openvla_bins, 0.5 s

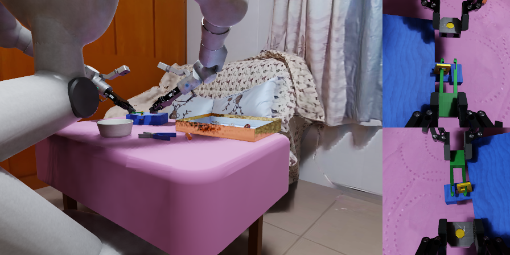R -148 -75 1062, -80 55 24, 30 1 95, 26. L -253 -74 1094, 79 58 -22, -26 -1 -97, 18. Camera 180, -1 -98 -17

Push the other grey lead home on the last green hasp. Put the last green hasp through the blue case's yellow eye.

127 128 128 128 127 128 0 137 128 126 128 128 128 0
